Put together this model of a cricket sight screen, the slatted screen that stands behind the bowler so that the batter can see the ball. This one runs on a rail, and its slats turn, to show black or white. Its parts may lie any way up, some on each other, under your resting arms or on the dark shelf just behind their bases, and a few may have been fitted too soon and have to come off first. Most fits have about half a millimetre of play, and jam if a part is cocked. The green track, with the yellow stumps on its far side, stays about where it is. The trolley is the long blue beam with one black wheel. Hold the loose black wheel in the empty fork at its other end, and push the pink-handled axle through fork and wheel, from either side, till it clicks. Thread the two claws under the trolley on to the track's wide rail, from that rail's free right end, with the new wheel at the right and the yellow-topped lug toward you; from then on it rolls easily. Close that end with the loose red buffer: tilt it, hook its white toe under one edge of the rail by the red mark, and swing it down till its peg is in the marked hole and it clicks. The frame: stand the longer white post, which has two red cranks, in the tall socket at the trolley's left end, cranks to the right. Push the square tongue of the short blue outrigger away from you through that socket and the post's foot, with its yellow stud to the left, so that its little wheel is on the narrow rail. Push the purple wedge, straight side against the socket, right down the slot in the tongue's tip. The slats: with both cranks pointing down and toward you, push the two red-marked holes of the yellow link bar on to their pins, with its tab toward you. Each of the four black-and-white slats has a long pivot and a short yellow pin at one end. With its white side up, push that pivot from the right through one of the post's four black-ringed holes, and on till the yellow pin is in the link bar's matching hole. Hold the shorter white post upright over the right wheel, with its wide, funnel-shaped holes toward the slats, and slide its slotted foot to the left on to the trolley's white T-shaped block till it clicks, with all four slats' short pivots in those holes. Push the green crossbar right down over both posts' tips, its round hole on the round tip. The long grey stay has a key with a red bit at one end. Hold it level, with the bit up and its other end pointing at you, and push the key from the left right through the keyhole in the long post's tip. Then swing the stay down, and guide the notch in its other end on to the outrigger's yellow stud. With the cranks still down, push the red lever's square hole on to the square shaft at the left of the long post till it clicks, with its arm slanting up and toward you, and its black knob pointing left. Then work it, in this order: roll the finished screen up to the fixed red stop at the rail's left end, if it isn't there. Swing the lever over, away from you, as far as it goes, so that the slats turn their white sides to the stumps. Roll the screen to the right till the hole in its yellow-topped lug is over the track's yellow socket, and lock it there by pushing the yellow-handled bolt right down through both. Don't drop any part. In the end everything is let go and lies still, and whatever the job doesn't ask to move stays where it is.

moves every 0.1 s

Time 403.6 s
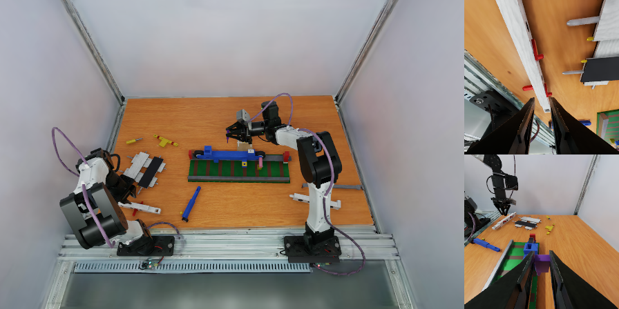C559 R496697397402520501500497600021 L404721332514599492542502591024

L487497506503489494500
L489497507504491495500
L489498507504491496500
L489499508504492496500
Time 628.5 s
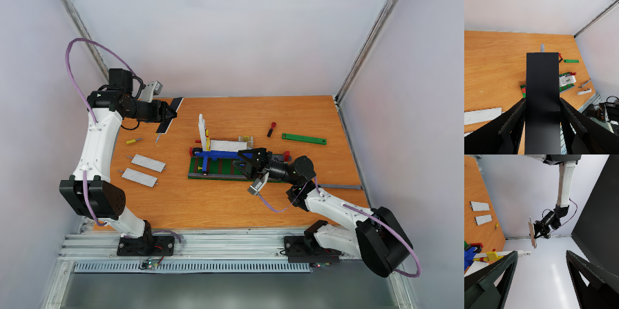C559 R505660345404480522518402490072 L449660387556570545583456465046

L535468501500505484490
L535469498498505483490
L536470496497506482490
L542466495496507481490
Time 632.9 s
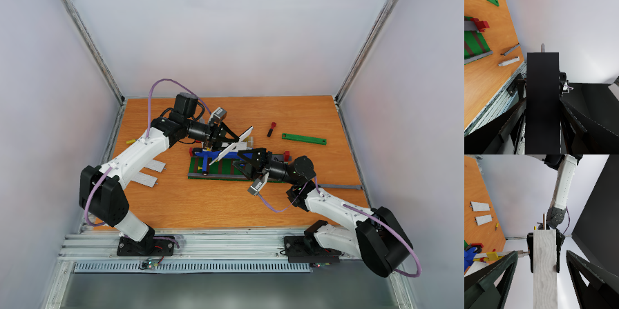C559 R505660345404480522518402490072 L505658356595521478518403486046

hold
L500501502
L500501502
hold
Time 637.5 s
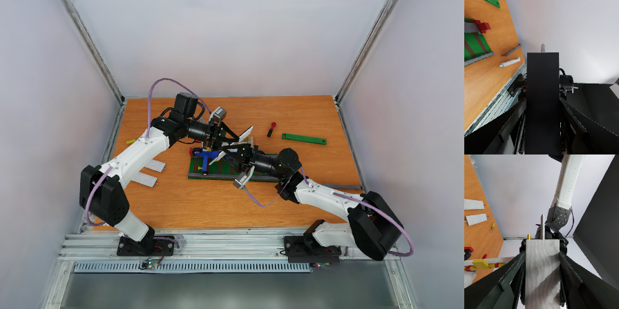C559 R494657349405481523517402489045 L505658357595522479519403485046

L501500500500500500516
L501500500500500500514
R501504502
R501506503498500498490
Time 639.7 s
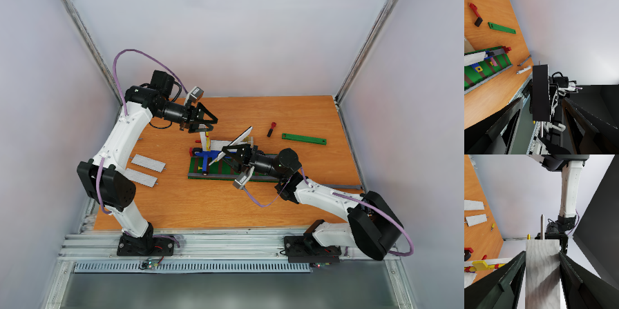C559 R494657349404481523517402489045 L486648368593535492531410470060

L461530520511490524500
L460537519510490525500
L458539518511491526500
L457540516510492526500
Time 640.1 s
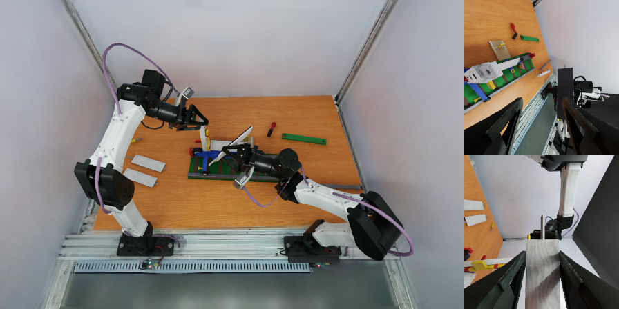C559 R494656349405481523517402488046 L477657374584554505552422465060

L456541512510492527500
L464531508507494521500
L464530507507495521500
L464530511508496521500
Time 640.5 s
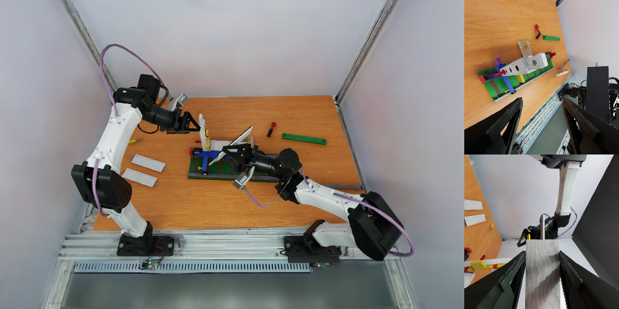C559 R494656349405480523517402488046 L468667376571569512568436464060

L466529510507496519500
L465533511507496519500
L464534512506497519500
L467530511506497517500
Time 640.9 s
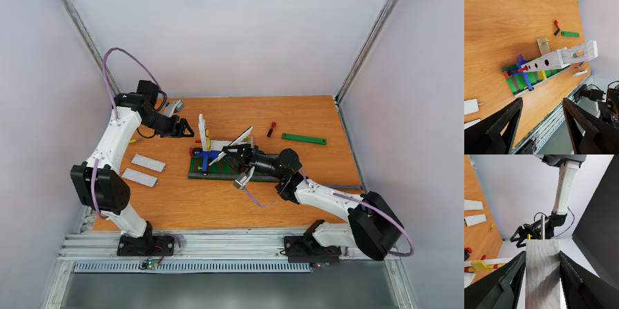C559 R494656348405480523517402488046 L460677378559579517578450463060

L469531514505498516500
L472534516503498515500
L477531517502499512500
L482529518500499510500
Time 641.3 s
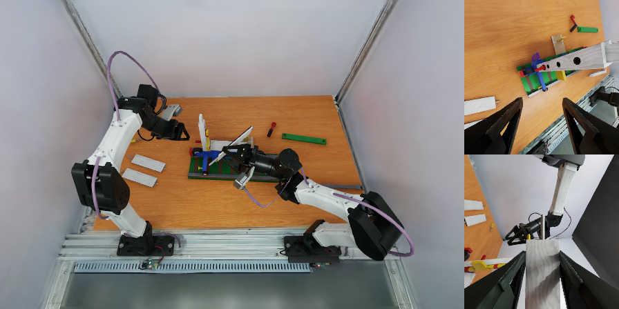C559 R494656349405481523517402488046 L455684381549585520584460463060

R500507511495504498490 L486523514499499507500
R500513521490508497490 L489519509498499505500
R500521533484512495490 L490512505498499504500
R499528542480516494490 L491509503498499503500
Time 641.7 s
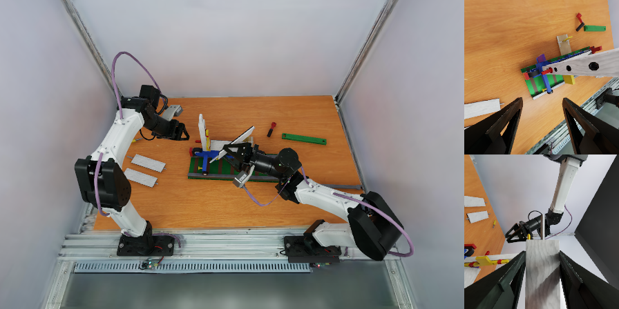C559 R495659352406484529514401492045 L454687383547586521585463463060

R499534548476518493490 L491509503498499503500
R499533550476520493490 L492509502498499503500
R500521539482516496490 L493508502498500502500
R502521538482516496490 L495506501
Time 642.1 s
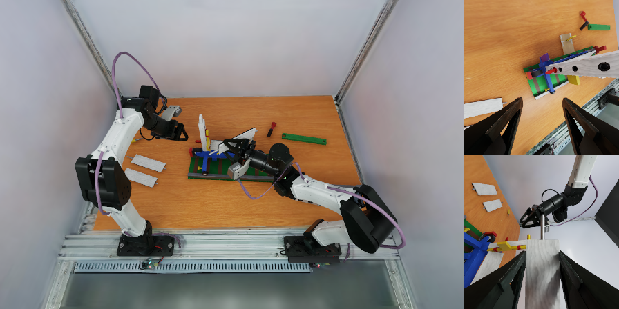C559 R495668362410497543507401507045 L452688384545587520586464463060

R503524538482517496490 L498503500
R502519533484514497490
R504524534484516496490 L501498498
R506527535483517495490 L501498498
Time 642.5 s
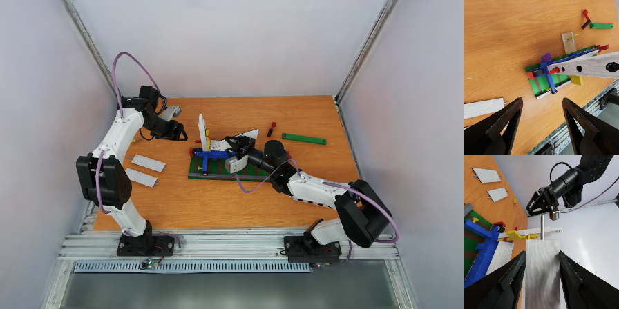C559 R497676371417509556504402521045 L451690384545587519586464463060

R505520529486514496490 L501498498
R507524531485516496490 L501498498
R508525530485517496490 L501498499
R506521527487515496490 L501498499
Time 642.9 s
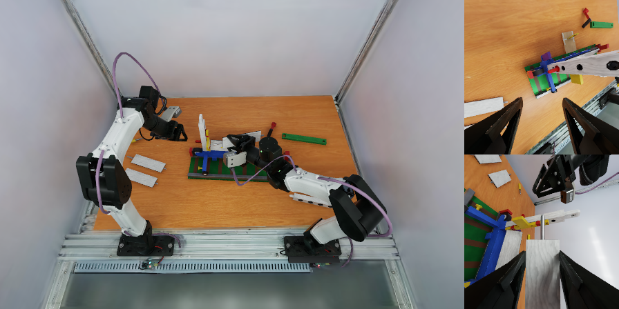C559 R499684378426521564502405533045 L451690384545587519586464464060

R507521526487515496490 L501498500
R507518523489514496490 L501498500
R507517522490514497490 L501498500
R505516520491513497490 L501498500
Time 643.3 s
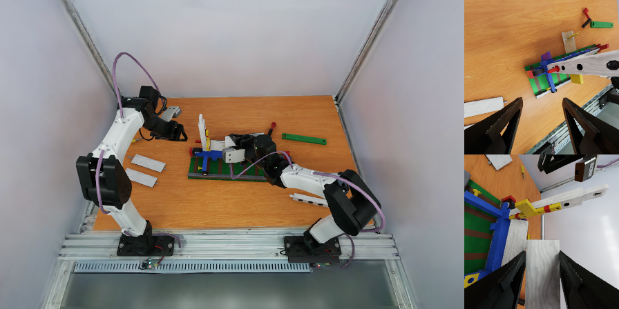C559 R501690383436531570501409541046 L451690384545588519586464464060

R504514517492511498490 L501498500
R502510515494509499490 L501498500
R500507513495508499490 L501498500
R498505512495507499490 L501498500
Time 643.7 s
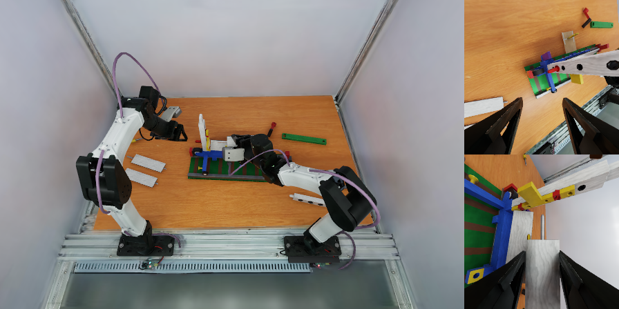C559 R503695385442537573501411546046 L451690384545588519586464464060

R498505512495507499490 L500498500
R498505512496507500490 L500498501
R498504510496506500490 L500498501
R497503508497505500490 L501498500
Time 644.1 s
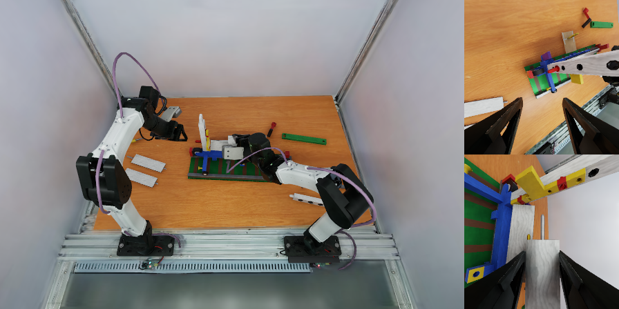C559 R504697387447541574501413548046 L451690384545588519586464464060

R495499506498503501490 L501498500
R494496505499502502490 L501498500
R494496505 L500498501
R493496504 L500498501
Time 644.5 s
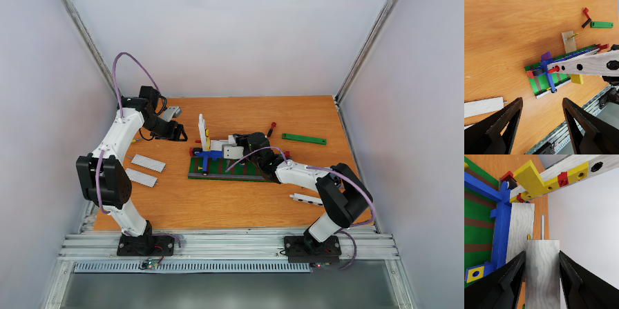C559 R504697388448541575502413549046 L451690384545588519586464464060

R494497504 L500498501
R496499501
R498501500
hold
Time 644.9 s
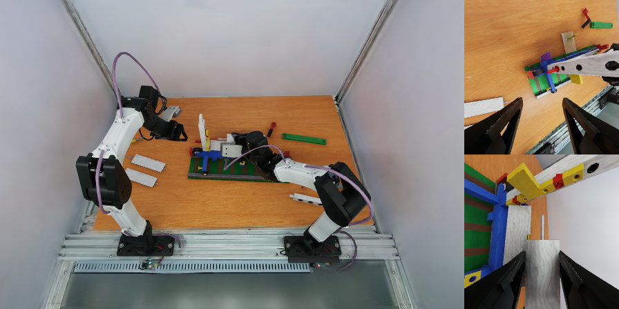C559 R503696389448541575503413550046 L451690384545587519586464463060

hold
R499504503498503498490
R499508506497505497490
R496510507497506497490
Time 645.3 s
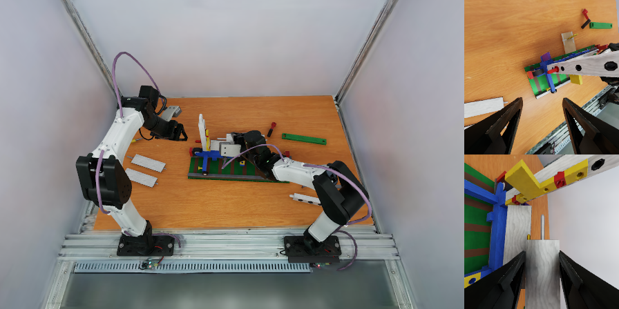C559 R502697390450543576504414551046 L451689384545587519586464463060

R495511506497506497490
R492509503498504498490
R490504502499503499490
R489501502
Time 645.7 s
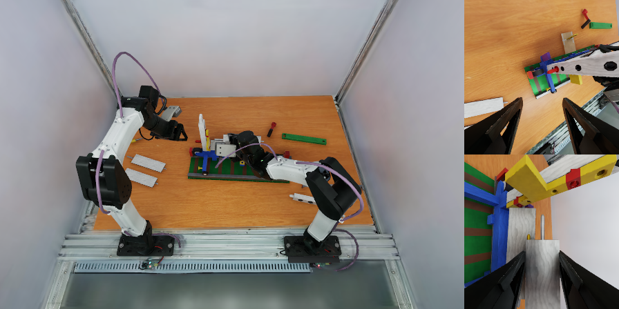C559 R499700391454545576503415553046 L451689384545587519586464463060

R491499502
R492499502
R493499501500500500490
R493500501
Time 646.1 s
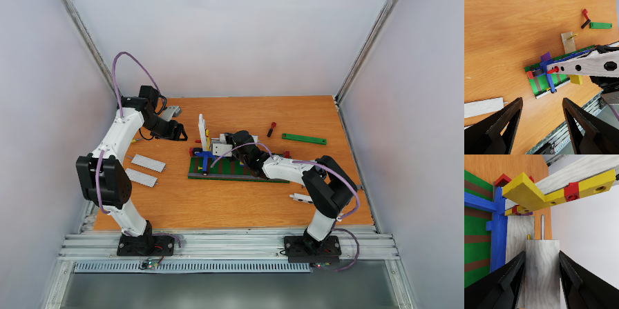C559 R496700391454545576504415553046 L451689384545587519586464463060

R493500500
R495500500
R497500500
hold
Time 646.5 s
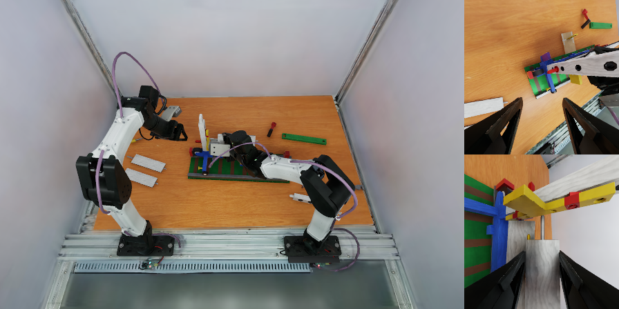C559 R494700391453545576504415553046 L451689384545587519586464463060

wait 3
R500500500
R499500500
R497501500
R496501499
R495501499
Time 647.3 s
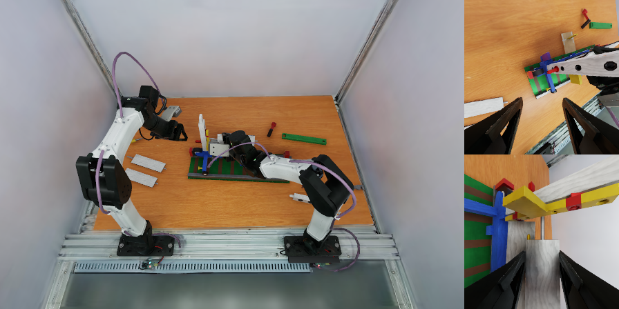C559 R493700391454545576503415553046 L451689384545587519586464463060

R495500499
R495499500
R495499500
R495499500
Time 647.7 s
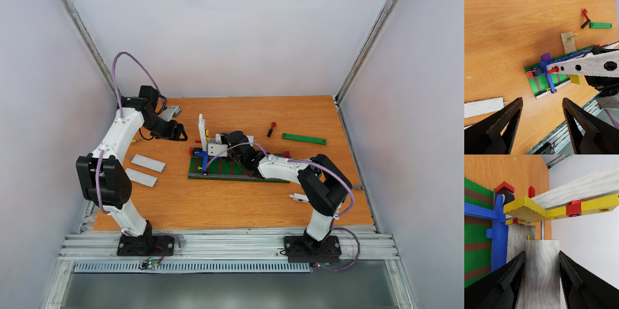C559 R492700391454545576503415552046 L451689384545587519586464463060

R495500500
R494500500
R494500500
R494500500
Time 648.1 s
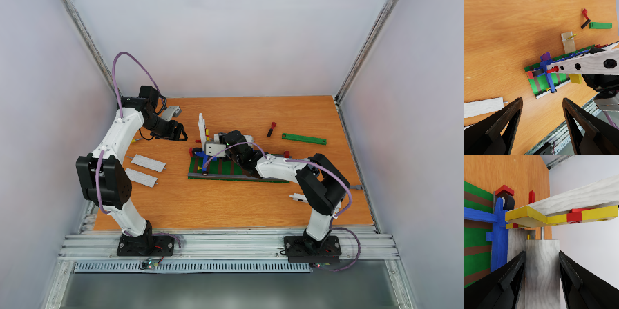C559 R490700391454545576503415552046 L451689384545587519586464463060

R494500500
R497500500
hold
hold
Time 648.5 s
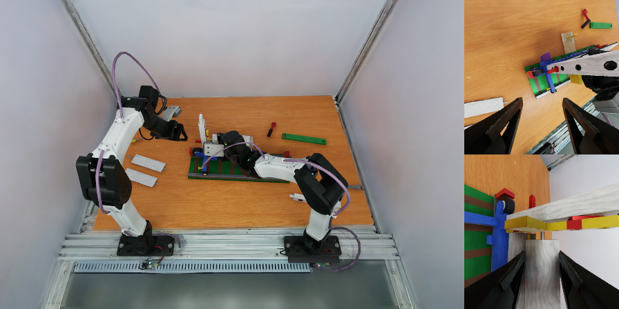C559 R488700391453545576503415553046 L451689384545587519586464463060

hold
R500500501
R498500501
R496500501
R495500500
R495500500
R495500500
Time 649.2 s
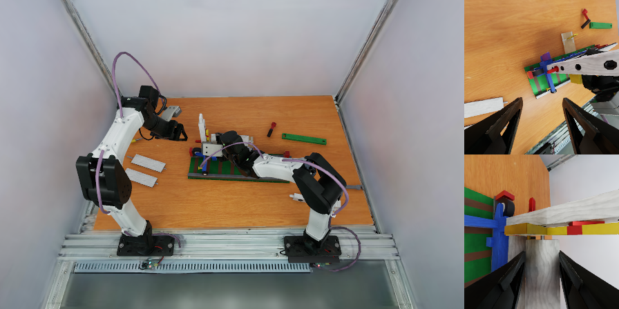C559 R487700391454545576503415553046 L451689384545587519586464463060

R495500501
R494500500
R496500500
R497500500
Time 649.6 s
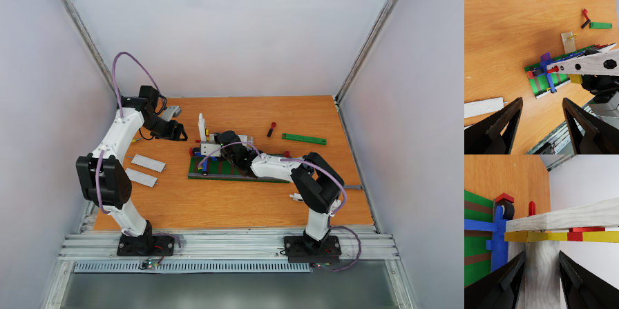C559 R486700391454545576503415552046 L451689384545587519586464463060

hold
hold
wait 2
R500500500500500500514 L496504501503504504511
R500500500500500500513 L493507503506509507511
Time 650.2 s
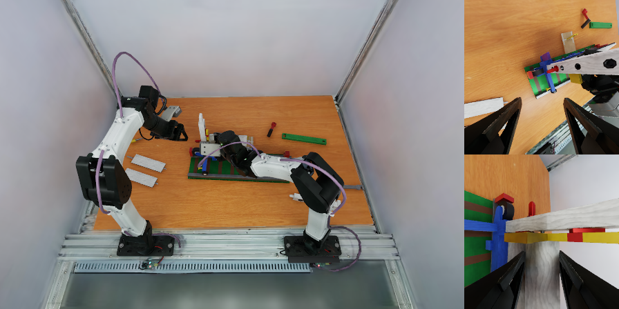C559 R485700391454545576504415552052 L451689384545587519585464462067

R500500500500500500511 L488513504509515511508
L483520504510518514500
R505498492 L479525505510521516500
R510495485499500499500 L476531504509522517500
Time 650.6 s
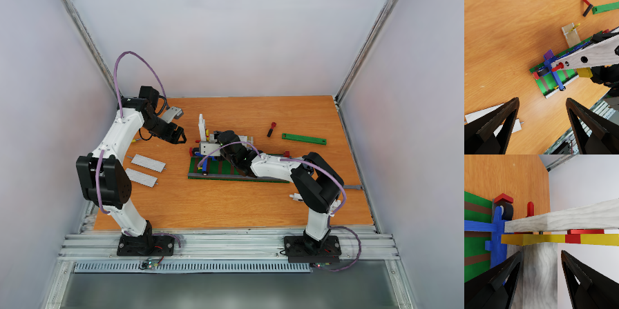C559 R485699391454545577504415552057 L449691385540589520580476445071

R515494477498500498500 L474533503508522518500
R521493469496500498500 L474536502507523519500
R526484477494503501500 L474536501506524519500
R529478486492506503500 L474536501505524519500
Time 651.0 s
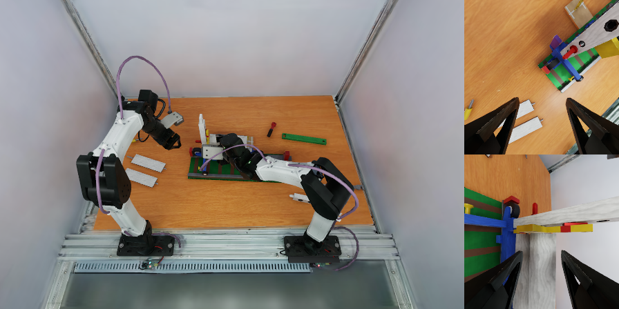C559 R489696385454547575504416555057 L443697385532593521569493428071

R534475500491510506500 L475535501503522518500
R538474509490512508500 L476535500502521517500
R538470516491513509500 L479533500501518515500
R538467515491513511500 L479534498499518514500
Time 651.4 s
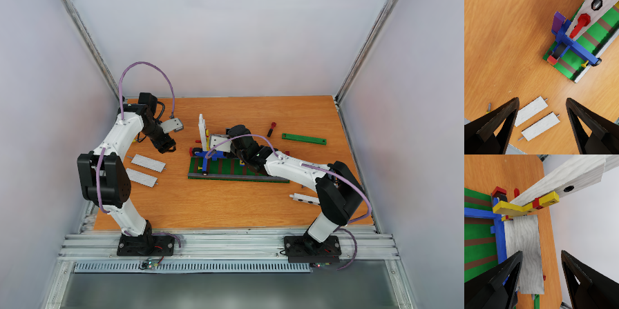C559 R498689388461550577516421559057 L438701385524595520553505416071

R537467511490513512500 L479533498499518514500
R535471507490512512500 L479532498498516513500
R538472506490512512500 L479533496498517514500
R540473504490513513500 L479532495497517514500
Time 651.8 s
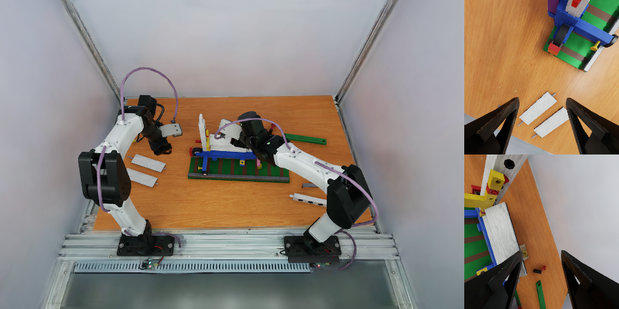C559 R508680393466552578533428562057 L434705385518597519538511408071

R537476502491511512500 L480531494497516513500
R539475500492512513500 L479531494496517513500
R540474498492512513500 L478532493496518514500
R537476496492511512500 L479531493496516513500
